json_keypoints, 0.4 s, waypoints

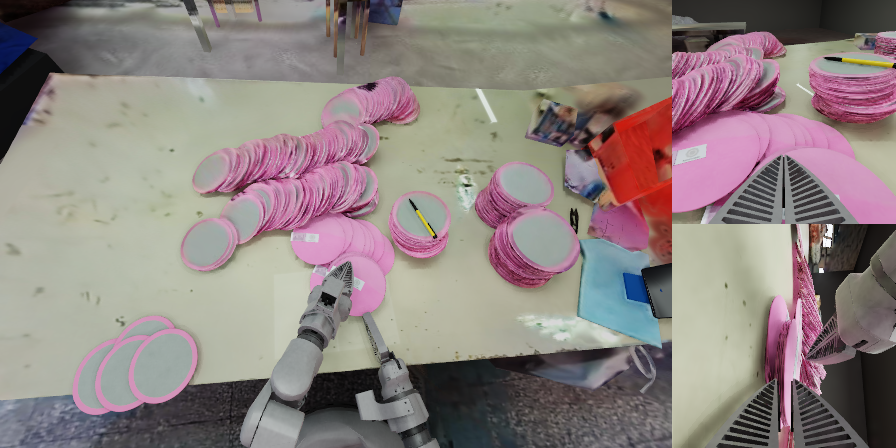R 595 -147 41, 96 17 -21, 20 4 98, 13. L 736 -115 67, 74 -45 -50, -53 -85 -1, 0. Base. Camera 521 -37 777, 44 -8 -89, -14 -99 2
{"right": {"points": [479.7, -167.4, 66.3, 591.9, -147.2, 25.4, 598.5, -146.0, 57.3]}, "left": {"points": [647.7, -60.2, 127.6, 730.8, -123.1, 67.4, 741.4, -106.2, 67.5]}, "base": [0.0, 0.0, 0.000]}

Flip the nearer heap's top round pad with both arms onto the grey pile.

{"right": {"points": [482.6, -167.2, 66.4, 594.8, -146.9, 25.7, 601.4, -145.8, 56.9]}, "left": {"points": [647.9, -60.2, 113.9, 731.2, -123.2, 54.0, 741.7, -106.2, 54.1]}}
